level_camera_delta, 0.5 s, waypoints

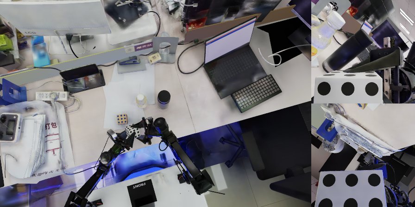R -114 1258 98, -93 36 4, 18 58 -79, 57. L -128 1252 96, 62 1 78, 54 -74 -41, 57. Camera 1444, 0 98 20, 100 0 0

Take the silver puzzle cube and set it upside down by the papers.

R500500499499499500531 L501502498500501501459
